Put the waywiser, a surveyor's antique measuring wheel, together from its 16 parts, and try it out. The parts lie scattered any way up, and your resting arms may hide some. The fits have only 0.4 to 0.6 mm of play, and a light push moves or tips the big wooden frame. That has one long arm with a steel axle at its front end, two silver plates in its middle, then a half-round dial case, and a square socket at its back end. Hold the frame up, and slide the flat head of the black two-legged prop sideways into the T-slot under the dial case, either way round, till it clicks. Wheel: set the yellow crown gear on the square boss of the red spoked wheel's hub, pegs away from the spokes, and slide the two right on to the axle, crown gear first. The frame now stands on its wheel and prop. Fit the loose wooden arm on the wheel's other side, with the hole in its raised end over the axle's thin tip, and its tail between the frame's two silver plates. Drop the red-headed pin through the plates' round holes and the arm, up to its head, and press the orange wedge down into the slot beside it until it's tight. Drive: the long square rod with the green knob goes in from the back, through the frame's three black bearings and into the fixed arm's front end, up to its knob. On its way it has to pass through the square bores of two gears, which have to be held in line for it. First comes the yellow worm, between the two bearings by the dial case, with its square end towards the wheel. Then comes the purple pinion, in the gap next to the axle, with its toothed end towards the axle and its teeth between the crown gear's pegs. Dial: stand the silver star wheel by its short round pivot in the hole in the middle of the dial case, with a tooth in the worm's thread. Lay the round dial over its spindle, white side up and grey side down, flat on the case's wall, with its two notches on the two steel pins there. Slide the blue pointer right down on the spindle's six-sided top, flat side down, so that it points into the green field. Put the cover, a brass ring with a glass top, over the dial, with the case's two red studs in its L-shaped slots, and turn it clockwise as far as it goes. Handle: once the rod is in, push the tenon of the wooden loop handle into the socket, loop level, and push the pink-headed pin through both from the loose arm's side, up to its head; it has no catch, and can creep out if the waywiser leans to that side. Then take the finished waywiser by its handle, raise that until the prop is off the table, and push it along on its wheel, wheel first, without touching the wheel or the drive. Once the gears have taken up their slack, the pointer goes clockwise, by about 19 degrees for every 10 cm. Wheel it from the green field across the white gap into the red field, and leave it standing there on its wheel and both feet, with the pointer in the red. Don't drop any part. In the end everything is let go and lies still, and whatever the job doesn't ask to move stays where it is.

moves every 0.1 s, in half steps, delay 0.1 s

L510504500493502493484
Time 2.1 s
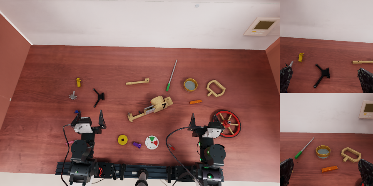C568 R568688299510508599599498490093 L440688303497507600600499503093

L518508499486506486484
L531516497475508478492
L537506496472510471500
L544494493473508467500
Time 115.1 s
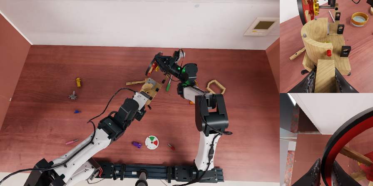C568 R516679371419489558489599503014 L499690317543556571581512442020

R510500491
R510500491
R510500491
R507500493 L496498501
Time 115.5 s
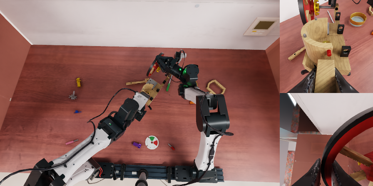C568 R517679371420489559489599503014 L500691316544556570580511441020

R505500495 L495498503
R503500496 L495498503
L495498503
L493498503
L493498505
L493498505
L493498505
L493498505
L493498505
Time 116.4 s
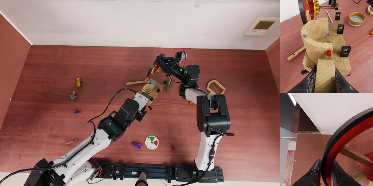C568 R518679370419489558489599504014 L500690316544556570580511440020

L493500505
L495500505
L495500503
L495500503
L495500503
R499500504 L495500503
R501500508504500499490 L495500503
R500502510 L495500503
R502504514502500498490 L495500503
R503502509500500500490 L495500503
R503498505 L495500503
R503500505 L495500503
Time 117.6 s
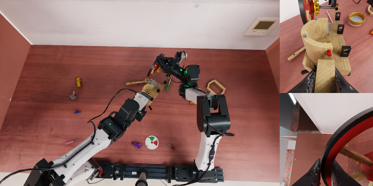C568 R517678370419489558490599505014 L500690316544556570580511441020

R503500505 L495500503
R503500505 L495500503
R503500505 L495500503
R503500505 L495500503
R503500505 L495500503
R503500505 L495500503
R503500505 L497500504
R501500504 L497500504
R501498504 L497500504
R503500505 L497500504
R501498504
R501498504 L498500502
R492498501500498500490
R484498499
R478500496500496500490
R480500497
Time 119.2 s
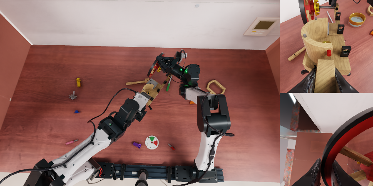C568 R517678370419489557490599505014 L500690316544556570580511441020

R479500503
R479504507500498500490
R487504506
R495508505500500500490 L500506500
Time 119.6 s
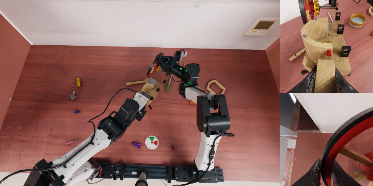C568 R517677370418489556490599506014 L500689317543555571580512442020

R497512504 L500508498
R497512504 L500508498
R495512503 L500508498
R495512503 L500508498
R497512504 L500508498
R497512504 L500508498
R497512504 L500506498
R497512504 L500506498
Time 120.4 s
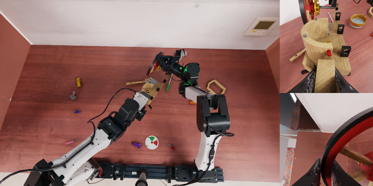C568 R516677371418489556490599506014 L500689317543555571581512442020

R497512504 L500506498
R498508502 L502504498
R500504502 L514504490498510500490
L523504484498514498490
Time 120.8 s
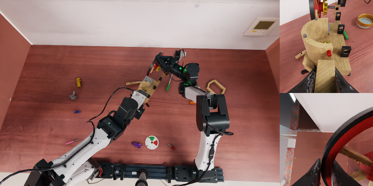C568 R516678371418489556490599505014 L497690319538555574584513447020

L523504484498514498490
L523504484498514498490
R504500501 L521504483498514498490
R510498500500498502490 L521504485498514498490
R512498500 L518504487496512497490
R508500499500496502490 L516504487496512497490
R500500500 L514504488498510500490
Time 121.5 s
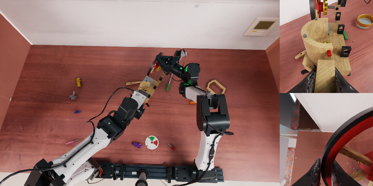C568 R517678371417489555489599505014 L497690319539555574583513446020

L512504490498508500490
L510502491498506500490
R500496502 L505502495
R500496502
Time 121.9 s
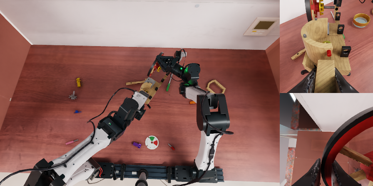C568 R517678370417489555489599504014 L498690317542556572582511444020

R500496502
hold
hold
hold
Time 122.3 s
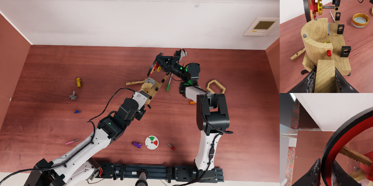C568 R517678370417489554489599504014 L499690317542556572581511443020

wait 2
R497498493500504498490
R494500487497508495490
R509502485497510495490
R527500484497512495490
R530492479498508498490 L500494502
R531484475 L499492504
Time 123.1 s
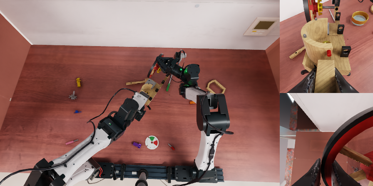C568 R517680370417491555490599502014 L499691316542557570581511442020

R533486473 L497492506
R533486471 L497492506
R534486469 L495492507
R534486469 L492492509
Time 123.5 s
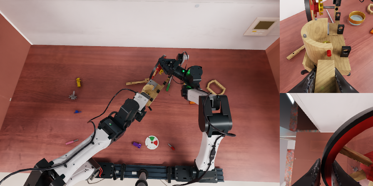C568 R521680368418491557490600502014 L500691315545557569579510440020

R529486472 L490492511504494501490
R527486474 L488492512504492501490
R529486472 L488492512504492501490
R531488471 L488494512504492501490
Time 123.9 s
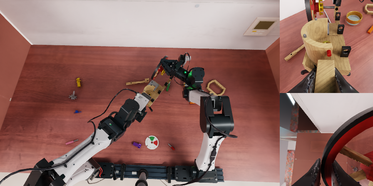C568 R523680367419491558490599502014 L501691315546557568578510438020

R526490478 L486494512504490501490
R517492485501498496490 L484494513504490503490
R514494486 L484496513504490503490
R515494484 L484494512504490503490
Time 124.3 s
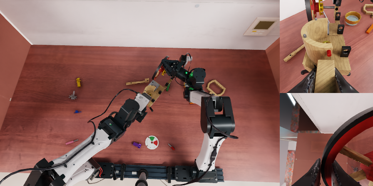C568 R524680366419490558490599502014 L501691315547557568577510438020

R515494484 L484496512504490503490
R514494486 L486496512504490503490
R515494484 L486496512504490503490
R514494486 L486496512504490501490
R514494486 L486496512502490500490
R512494486 L486496510502490502490
R512498486 L484498510502490502490
R512498488 L484498512502490502490
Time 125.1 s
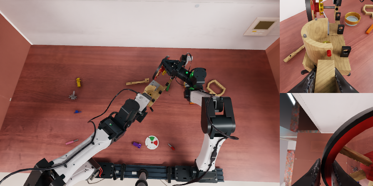C568 R524679366419491558490599503014 L502691315547556568577510437020

R510498487 L484498512502490502490
R510498487 L484498512502490502490
R510498487 L484498512502490502490
R510498487 L484498512502490502490
R510498487 L484498512502490502490
R508498489 L484498512502490502490
R508498489 L484496512502490500490
R508498489 L484498512502490502490
R508498489 L484498512502490502490
R508498489 L484496512502490502490
R508498489 L484496512502490502490
R508498489 L484496512502490500490
R508498489 L484498512502490500490
R508498489 L484498512502490502490
R508498489 L484498512502490502490
R500498500502500498490 L484498512502490502490
R490496511 L484498512502490502490
R486496514 L484498512502490502490
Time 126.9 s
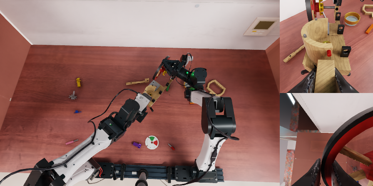C568 R524679366419491557491600503014 L502691315548556567577510437020

R481496517 L484498512502490502490
R479496519 L486498510502490500490
R476496520 L487498508502492500490
R476500522 L489500506500492502490
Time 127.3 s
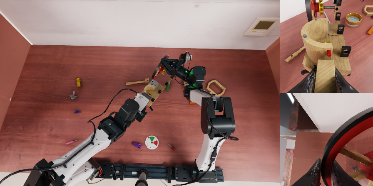C568 R522678367418491557492600504014 L501690315546555569578511439020

R474504524 L491504505500494502490
R478508521 L495506503
R478510521 L496508501
R476510522 L498508500
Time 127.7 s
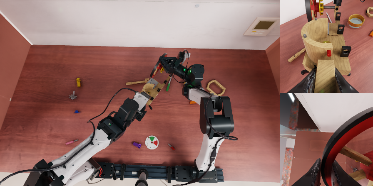C568 R520677368418491556492600505014 L500689316545555571580511441020

R476510522 L498508500
R484510513498502502490 L503508496
R491510507496502501490 L507508493
R493510505 L518508487498512500490
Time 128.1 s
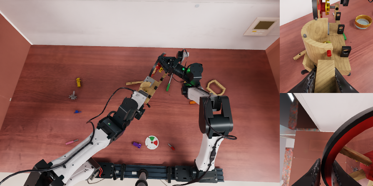C568 R519677369417492555493600504014 L497689318540555573583512446020

R493510507 L518508487496512499490
R493510507 L516508487496512501490
R493510507 L516506487498510500490
R493510507 L516506488498510500490
R493510507 L516508488498510500490
R493510505 L516506488498510500490
R493510505 L514506488498510500490
R493508505 L514506488498510500490
R493508505 L514506490498508500490
R495508505 L511506492498508500490
R499506506 L510504491498508500490
R499502506 L510502491498508500490
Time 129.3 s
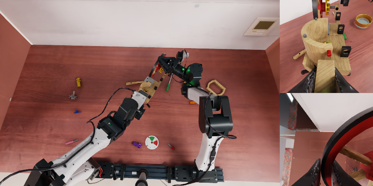C568 R519678369417492556493600503014 L498690318540555573583512446020

R499500506 L510500491498508500490
R499500506 L507500493500506500490
R499500506 L507500493500506500490
R499500506 L507502493500506500490
R499498506 L507500493500506500490
R499498504 L507500493500506500490
R501496504 L507500495
R501496504 L507500495
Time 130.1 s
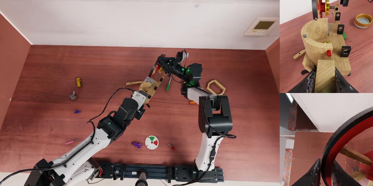C568 R519679369418492556492600502014 L497690318540555573583512446020

R501496504 L507500495
R502496502 L507500495
R502496502 L507500495
R511500492498500500490 L507500495
R521504483 L507500495
R521504481496500501490 L507500495
R524504476 L505500495
R529504472 L505500497
R525500474 L505496497
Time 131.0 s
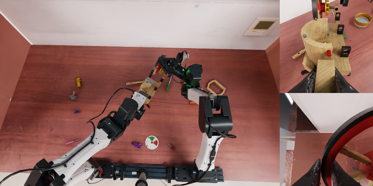C568 R520680369418492557491600500014 L498691318541556572582512444020

R525496472 L502494500
R527492470 L502492502
R532492467503498496490 L502492502
R528492468505496495490 L500492502
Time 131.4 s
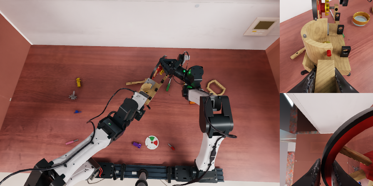C568 R522681368419492558489599498014 L498691317542556571581512442020

R520490477507496495490 L497492504
R513488484509496493490 L495492505
R513488484509496493490 L497492506
R515486484509496493490 L497492506
R515486484509496493490 L497494506
R513486484509496493490 L497494506
R513486484509496493490 L497494506
R515486484509496493490 L497494506
R513488484509496493490 L497494506
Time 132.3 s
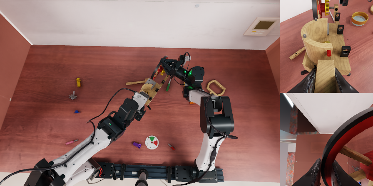C568 R523680368419492558489599498014 L499691317543556571581512442020

R512490486507496495490 L495494505
R508494487505498497490 L493496505
R506496491 L491498507
R503498492 L491498507
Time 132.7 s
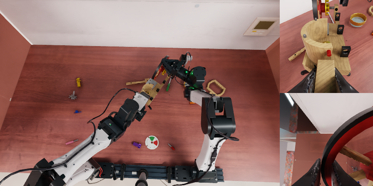C568 R524679366419492558491600501014 L500690316544555571580511441020

R501498494 L491498507
R501498494 L491498507
R499498496 L491498505
R499498496 L493498505
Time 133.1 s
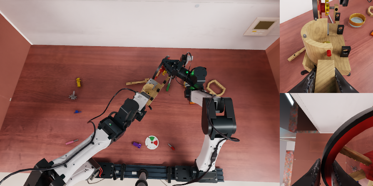C568 R524679366419492558492600501014 L500690316545555570580511441020

L493500505
L493500505
R493502505 L493500505
R489504508 L493500503
R489504508 L493500503
R488500514502500500490 L493500503
R487496518 L493500503
R490498513 L493500503
R493500507 L493500503
R493500507500498500490 L493500503
R493500507 L495500503
R493500507 L495500503
R493500507 L495500503
R493500507 L495500503
R493500507 L495500503
R493500507 L495500503
R495502507 L496500501
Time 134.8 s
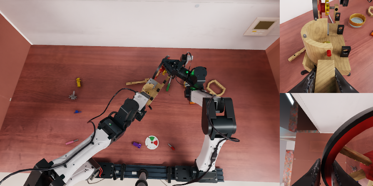C568 R524679366419492558492600502014 L500690316544555571580511441020

R495504505 L498502502
R497508504 L498506500
R500510502 L498506500
R500510502 L498506500
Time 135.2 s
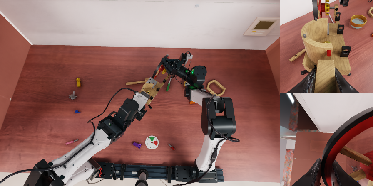C568 R523678367418492557492600503014 L500689317544555571581512442020

R500510502 L498506500
R500510502 L500506500
R502508502 L500504500
R504506503 L500504500
R504504503 L500504500
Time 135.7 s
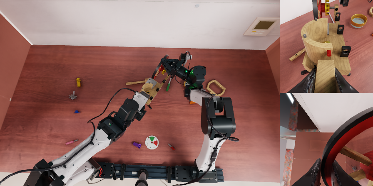C568 R523678367418492556492600503014 L499690317543555571581511442020

R504504501 L500504500
R498508500 L500504500
R492514499500500500490
R492522497 L500504500
R495528495496502499490
R505520493494502499490
R514514490494502499490 L504500499
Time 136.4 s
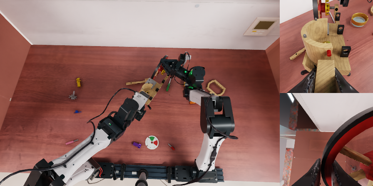C568 R522679367418491556492600503014 L499690317543556571581511442020

R516508488494502501490
R518502487492502501490
R521502485492502501490
R521500485492502501490
R521502483494502501490
R524504480
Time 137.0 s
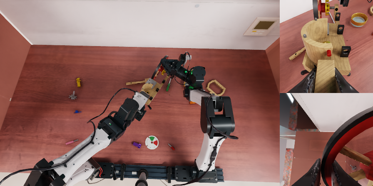C568 R523680367418492556492600502014 L499690317543556571581511442020

R526508478
R526508478
R521500485498502500490 L498496502
R515492492502502498490 L498494502
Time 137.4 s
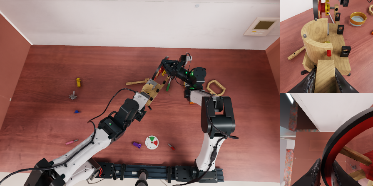C568 R524681366418492556491600501014 L500691316544556570580511441020

R515492492 L498496502
R515492492 L498496502
R515492492 L498496502
R515492492 L498496502
R513492492 L498496502
R511492494 L496496501
R511494494 L495496503
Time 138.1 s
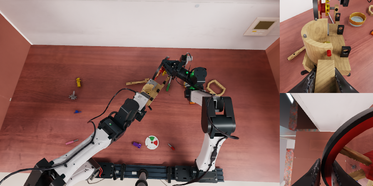C568 R524680366417492556491600502014 L500691316544556570580511441020

R511494494 L495496503
R509496493 L495498503
R507498497 L493498503
R502498498 L491498505
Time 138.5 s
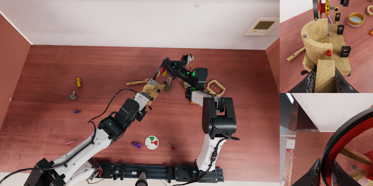C568 R525680365418492556492600502014 L501691316545556570579511440020

L491498505
L491498505
L491498505
L491498505
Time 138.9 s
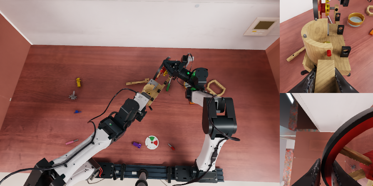C568 R526680365418492557492600502014 L501691316545556570579511440020

R496494499 L491498505
R490488500502504498490 L493498503
R492488501502506498490 L493498503
R491490503500506498490 L491498505
R499494506498508500490 L493502505
R507496507498508500490 L493502505
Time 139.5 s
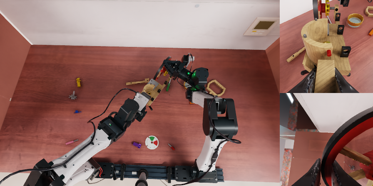C568 R526679364419493558494600504014 L501690316546555570579511440020

R507496509500502502490 L493504505
R506496511499498504490 L493504505
R507496509499494504490 L493504505
R507496509501490506490 L493502505
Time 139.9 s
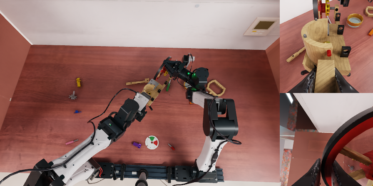C568 R526679364418493557494600504014 L501690316546555570579511439020

R497498506499492504490 L493504505
R487502504498496502490 L491506505498494502490
R487502506498500500490 L491506505498494502490
R489502506498502500490 L491506505498494502490
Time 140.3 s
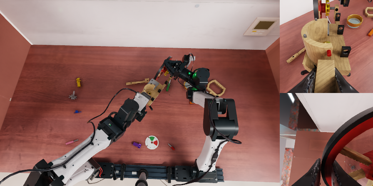C568 R526678364418492557493600505014 L501689316546555570579511439020

R491502505 L493506505498494502490
R495500505498504502490 L493504505
R501502508 L493504505
R506504511495500503490 L493504505
R506504511 L493504505
R506502511497498504490 L493504505
R506500511499496504490 L493504505
R503504509497496504490 L493504507
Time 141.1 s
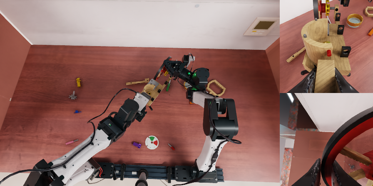C568 R526678364418492557494600504014 L501690316546555570579511439020

R501510504495496503490 L493504507
R499512504496496501490 L493506507498494502490
R499512504496496501490 L493506507498494502490
R501512506 L493506507498494502490
R501512506 L493506507498494502490
R501512506 L493504507498494502490
R501512506 L493506507498494502490
R501512506 L493506507498494502490
R501512506 L493506507498494502490
R501512506 L493506507498494502490
R501512506 L493506507498494502490
R499512506 L493506507498494502490
R499512506 L493506507498494502490
R501512506 L493506507498494502490
R501512506 L493506507498494502490
R497508504498498502490 L493506507498494502490
R494504501498500500490 L493504507498494502490
R494506501 L493504507498494502490
R490508498498502498490 L493506507498494502490
R490506498 L493504507500494502490
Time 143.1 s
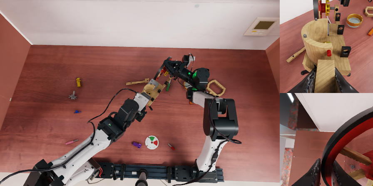C568 R526679364418492557494600504014 L501690315546555569579511439020

R492504499 L493504507
R494500501 L492502509500494502490
R491500503 L493502507500494502490
R493500503 L492502509500494502490
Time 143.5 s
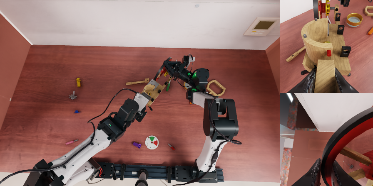C568 R526679363418493557495600505014 L501690315546556569578511439020

R493500503 L492502509500494502490
R493500503 L492502509500494502490
R493500503 L492502509500494502490
R493500503 L492502509500494502490
R491500503 L492502509500494502490
R493500503 L492502509500494502490
R493500503 L492502509500494502490
R493500503 L492502509500494502490
R487500504498498500490 L492502509500494502490
R483500507500496500490 L492502509500494502490
R478498511 L492502509500494502490
R473496514502494500490 L494502509
R469494517502492500490 L494502509
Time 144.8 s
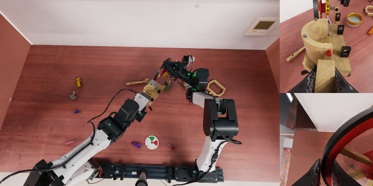C568 R526680363418494557496600505014 L501690315546556569579511439020

R466494519502492502490 L495502507
R469498517500492502490 L495502507
R467502517498492502490 L497506504
R465502518498492502490 L500506502
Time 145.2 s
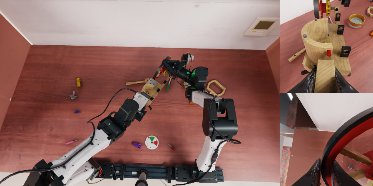C568 R524678364417493555496600506014 L499689317544555571580512442020

R462502520500492502490 L504506499
R460502522499492504490 L504508499
R465504518497492504490 L507508497
R469504515497494504490 L509508495
